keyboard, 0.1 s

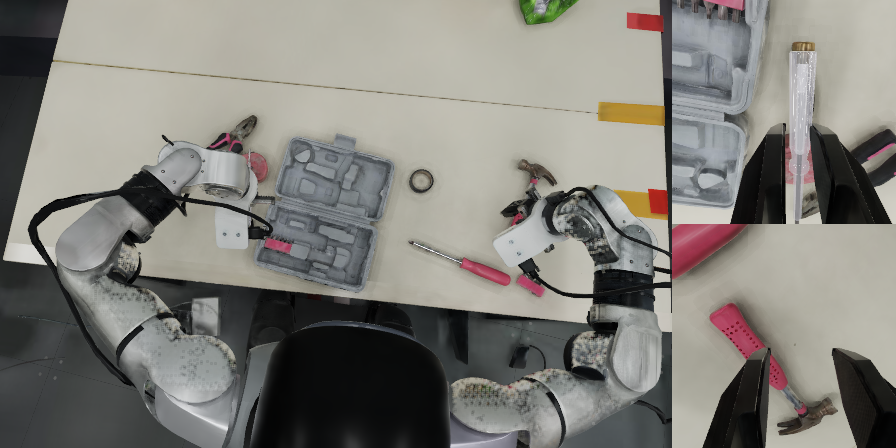R 289 673 149, -18 97 16, -58 -23 78, 34. L -145 692 189, 2 100 6, -100 1 4, 11. Camera 755, 1 98 21, 100 -1 0

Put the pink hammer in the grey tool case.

R> d5 f1 w4 q3 l3 L> d5 r1 s1 e4 j1 x11
